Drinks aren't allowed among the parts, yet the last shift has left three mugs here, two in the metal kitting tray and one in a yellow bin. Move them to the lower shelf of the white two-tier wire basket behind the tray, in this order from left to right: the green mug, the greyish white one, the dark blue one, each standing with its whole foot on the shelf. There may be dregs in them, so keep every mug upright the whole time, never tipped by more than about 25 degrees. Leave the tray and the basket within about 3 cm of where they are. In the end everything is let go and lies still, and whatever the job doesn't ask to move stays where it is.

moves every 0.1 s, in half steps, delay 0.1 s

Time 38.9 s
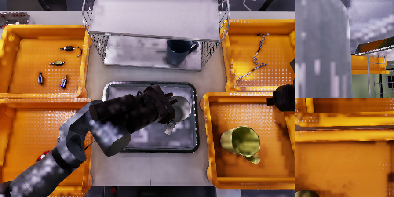C573 R595613280498599514600502497045e600573212 L522626288572555542450500586012e430586216

hold
L500490500498494501490
L498478501498488501490
L500470500499486498490
L501466502500480497490
L501466502500472497490
L503472500500476497490e530500463
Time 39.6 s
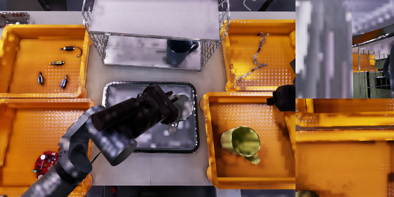C573 R595613280498599514600502497045e600573212 L522621288565557551439499579011e436587208

L500474500499474498490e529498469
L501468502500470500490
L506474498499478496490
L503490498499490496490e505498494
L500496500e487502509
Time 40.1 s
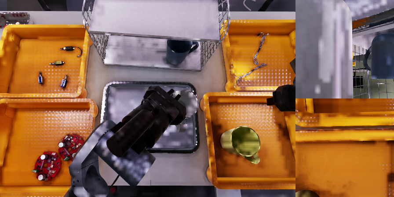C573 R595613280498599514600502497045e600573212 L522616288553557563423500564011e447586198

L501494502
L501494502
L502494503
L501494502
L501496502
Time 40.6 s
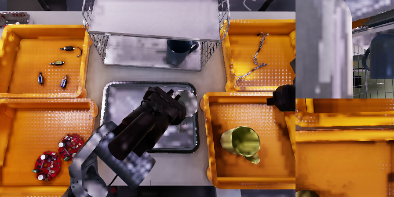C573 R595613280498599514600502497045e600573212 L522616288553556564423500564011e445586199

hold
hold
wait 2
L495502504e498502504
L484504516498492501490e497502510
L469504532498482504490e497504520
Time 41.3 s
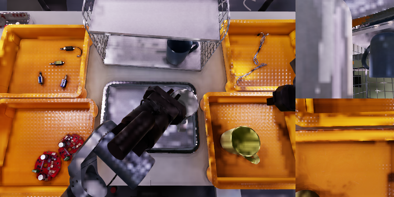C573 R595613280498599514600502497045e600573212 L521616289552556564422501563011e445586200

L454502545496474505490e494506526
L441498555498468504490e495506531
L432490563501462502490e495506533
L429484566504460499490e493504535
L429476566508460497490e494504536
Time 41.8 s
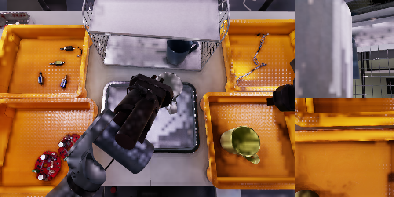C573 R595613280498599514600502497045e600573212 L507615302531558575408500538011e444587207

L432472559509460496490e495502533
L440470550509466496490e495502531
L454474538509474496490e496500522
L472482523506484498490e498500514
L487494507503494500490e499500506
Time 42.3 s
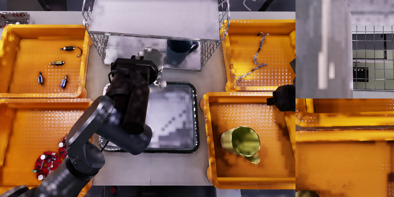C573 R595613280498599514600502497045e600573212 L493608315510551586400503510011e442588214

L497500502
L500502500
L499502498
hold
hold
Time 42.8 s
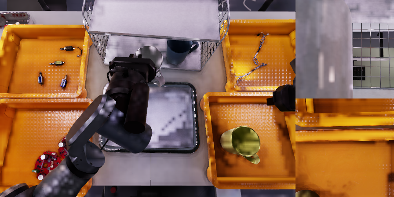C573 R595613280498599514600502497045e600573212 L492608315508550586400503508011e442588215

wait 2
L500506510
L500512520
L500514527
L502508520e491498531
L502508520e489498533
L502512523
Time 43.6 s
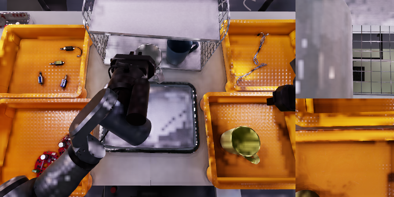C573 R595613280498599514600502497045e600573212 L492610319508550586400503508011e442588219

L501514526
L500508517
L503506518
L502510523
L501512526
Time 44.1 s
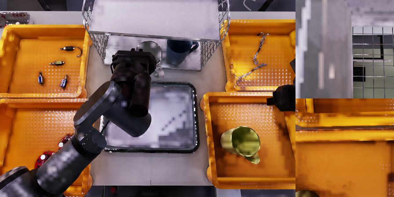C573 R595613280498599514600502497045e600573212 L492614325508550586400502508011e442587223

L501512526
L503512528
L501512526
L503510525
L503510525
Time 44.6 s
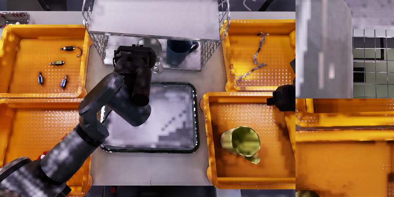C573 R595613280498599514600502497045e600573212 L492617331508550586400502508011e443587228

L503510525
L501506514
L502504513
L502506516
L501506519
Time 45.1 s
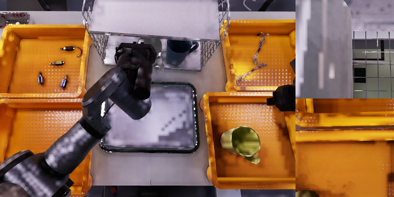C573 R595613280498599514600502497045e600573212 L493619334508550586400502508011e444586231

L502506516
L503502510
L503502510
L502502513
L501504514
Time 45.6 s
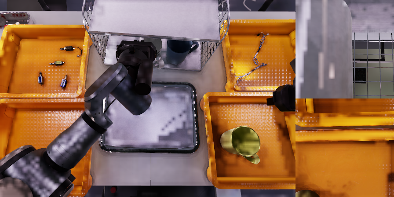C573 R595613280498599514600502497045e600573212 L493621337508550586400502508011e446586233

L501502512e514500502
L501502509e514500499
L500504507
L499506508
L501502509
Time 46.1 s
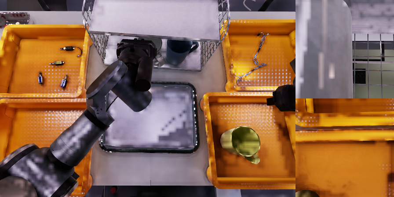C573 R595613280498599514600502497045e600573212 L493622340508550586400502508011e447586234

L501500509
L500500507
L500500507
L502500506
L502500506
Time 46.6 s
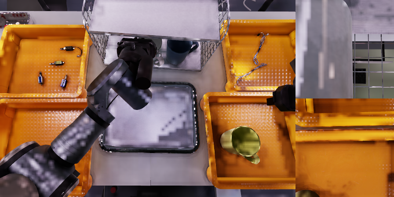C573 R595613280498599514600502497045e600573212 L493623341508550586400502508011e448585235

L502500506
L500502507
L499502506
L499504506
L499504506
